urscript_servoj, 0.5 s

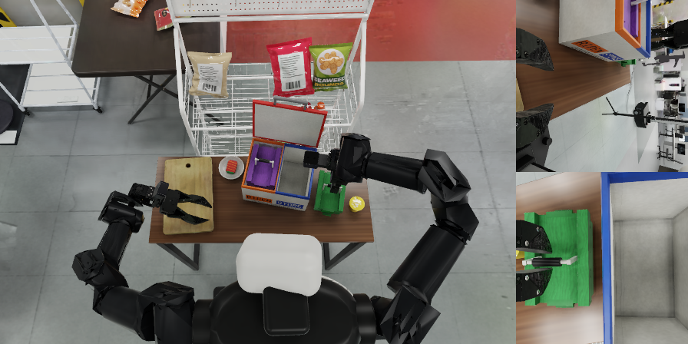R joints -106 -41 121 -104 -56 63 33, 445 -229 117, 0 -1 -100, 97 -23 0, 21. L joints -32 53 -51 -64 36 -27 -85, 362 222 109, -20 -89 -41, -98 22 0, 47. Camera 9 43 1347, 38 0 -93, -3 -100 -1
servoj([-1.8571, -0.7127, 2.1110, -1.8121, -0.9848, 1.0932, 0.5697]) # right
rq_move(198) # right
servoj([-0.5569, 0.9300, -0.8859, -1.1096, 0.6343, -0.4750, -1.4793]) # left
rq_move(128) # left

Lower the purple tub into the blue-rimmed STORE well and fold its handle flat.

servoj([-1.8642, -0.7184, 2.1053, -1.8176, -0.9855, 1.0918, 0.5759]) # right
rq_move(179) # right
rq_move(125) # left
